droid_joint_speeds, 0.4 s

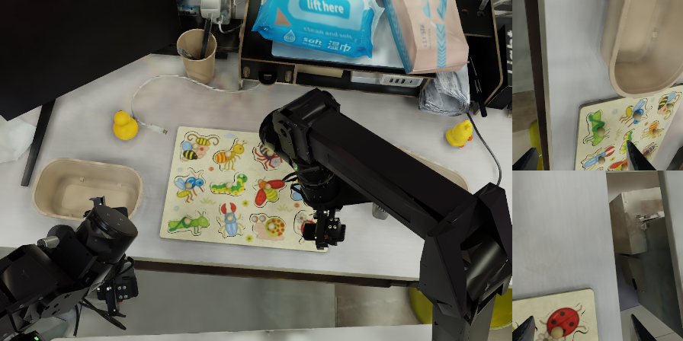R joints 38 114 92 -90 6 137, 241 -135 90, -25 -32 -91, -97 15 21, 59. L joints -40 52 34 -44 -14 -134, 195 193 95, 46 -10 -88, 88 14 45, 60. Camera -3 -2 850, 40 -1 -91, 3 -100 2

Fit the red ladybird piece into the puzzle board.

[0.00, 0.00, 0.00, 0.00, 0.00, 0.00, 0.31, -0.01, 0.00, 0.00, 0.00, -0.01, -0.01, 0.31]
